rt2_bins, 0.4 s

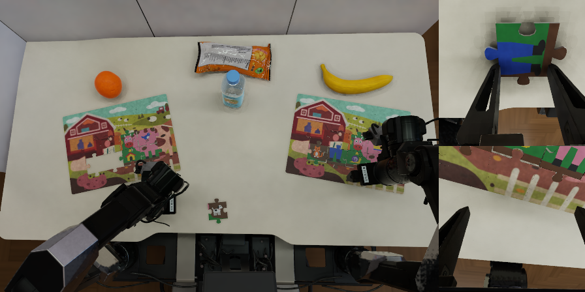R 222 -331 68, 0 1 -100, 11 -99 -1, 97. L 147 197 20, -1 0 -100, 4 -100 0, 44. Camera 147 -2 849, 19 5 -98, 1 -100 -5

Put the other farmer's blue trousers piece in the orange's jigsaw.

0 128 128 128 128 128 128 0 149 157 131 127 129 70 156
